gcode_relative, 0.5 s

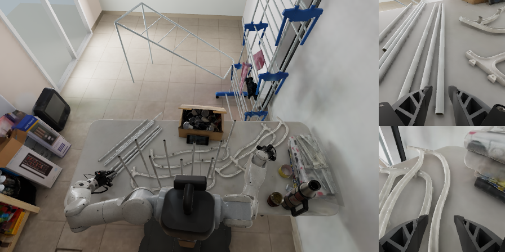R 518 -553 75, 62 -56 -55, -67 -74 0, 36. L 289 520 45, 68 -45 -58, -55 -84 0, 21. Camera -193 -2 1379, 56 2 -83, 6 -100 1

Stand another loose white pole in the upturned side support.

T1 G91 G1 X0.0 Y0.0 Z0.0 A0.0 B0.0 C0.0 S35.9
T2 G91 G1 X6.1 Y-2.5 Z-18.5 A0.0 B0.0 C-0.6 S22.0
